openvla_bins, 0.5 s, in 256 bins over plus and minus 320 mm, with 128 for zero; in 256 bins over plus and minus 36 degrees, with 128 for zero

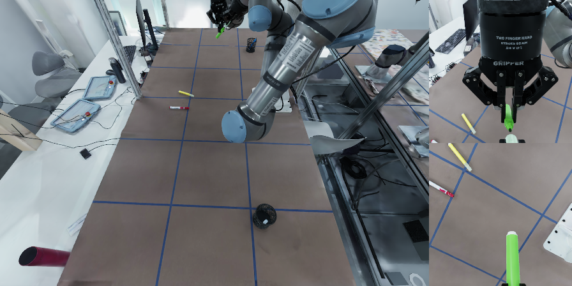R 33 -587 935, 12 75 65, 89 -37 26, 14. L 66 -567 840, -31 -10 95, 89 -38 25, 15. Camera 923, 0 -58 -82

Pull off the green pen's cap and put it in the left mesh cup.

128 128 128 128 128 128 0 128 128 128 128 128 128 0
